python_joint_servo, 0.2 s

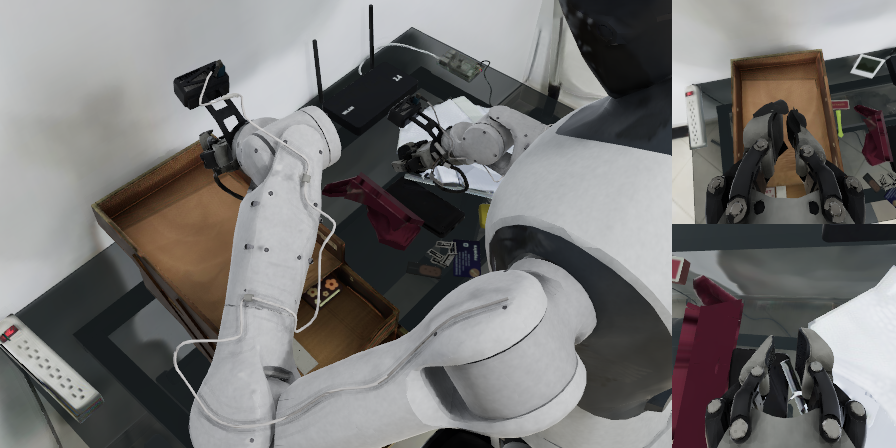R joints -82 -76 90 -88 -70 -5 42, 500 -271 39, 72 15 -67, 8 -99 -13, 22. L joints 35 -54 -47 -115 53 41 -73, 539 142 363, 79 -13 -60, -17 -99 -1, 0. Camera -110 595 1137, 42 -47 -78, -74 -67 0
right.servo_j([-1.430, -1.328, 1.576, -1.543, -1.216, -0.081, 0.733])
right.gripper.move(0.022)
left.servo_j([0.613, -0.943, -0.814, -2.006, 0.920, 0.715, -1.281])
left.gripper.move(0.000)

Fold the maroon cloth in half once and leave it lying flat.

right.servo_j([-1.426, -1.330, 1.571, -1.522, -1.219, -0.084, 0.717])
